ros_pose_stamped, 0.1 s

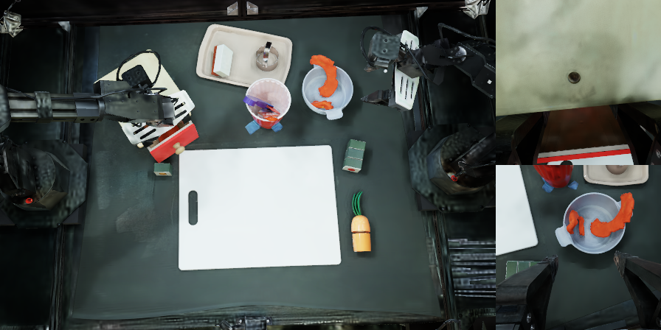R 158 -258 166, 14 56 -82, 98 -22 1, 61. L 112 185 68, 21 10 -97, 51 -86 2, 59. Camera -227 -4 1053, 24 0 -97, -4 -100 -1
right_pose: {position: {x: 0.1583, y: -0.2578, z: 0.1655}, orientation: {x: -0.742, y: -0.598, z: -0.241, w: 0.184}}
right_gripper: {position: 0.0612}
left_pose: {position: {x: 0.1125, y: 0.1852, z: 0.0683}, orientation: {x: -0.957, y: -0.266, z: -0.114, w: 0.023}}
left_gripper: {position: 0.0593}

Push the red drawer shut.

right_pose: {position: {x: 0.1581, y: -0.2578, z: 0.1653}, orientation: {x: -0.742, y: -0.598, z: -0.240, w: 0.184}}
right_gripper: {position: 0.0618}
left_pose: {position: {x: 0.1111, y: 0.1864, z: 0.0694}, orientation: {x: -0.957, y: -0.266, z: -0.114, w: 0.026}}
left_gripper: {position: 0.0605}
